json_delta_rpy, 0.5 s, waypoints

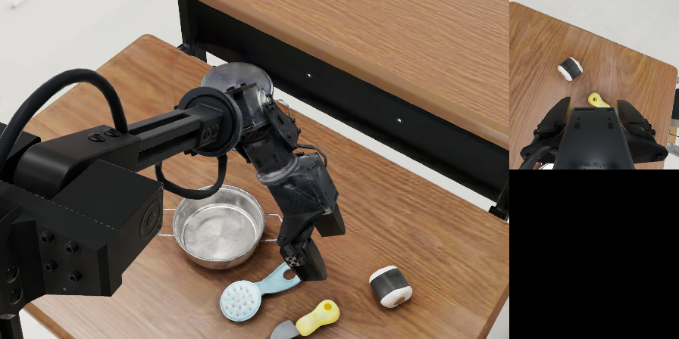R 313 -19 99, 1 -55 -83, -94 -29 19, 52. Camera 24 -156 613, 50 37 -78, 60 -80 0

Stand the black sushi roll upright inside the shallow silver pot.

{"arm": {"position": {"x": 39.3, "y": -39.0, "z": -20.7}, "rotation": {"roll": -10.3, "pitch": -9.2, "yaw": -32.2}}}
